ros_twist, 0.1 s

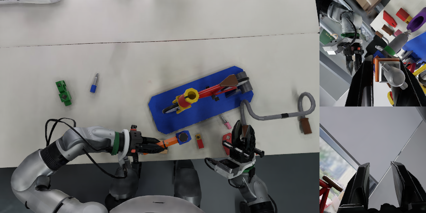R 227 -199 220, 72 15 67, -44 -65 62, 23. L 176 1 129, -7 -92 -38, 67 24 -70, 13. Camera 176 -7 862, 15 2 -99, 3 -100 -1

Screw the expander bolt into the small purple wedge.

right_twist: {linear: {x: 0.000, y: 0.000, z: 0.000}, angular: {x: 0.00, y: 0.00, z: 0.00}}
right_gripper: {position: 0.024}
left_twist: {linear: {x: -0.003, y: -0.004, z: -0.013}, angular: {x: 0.00, y: 0.00, z: 0.00}}
left_gripper: {position: 0.000}
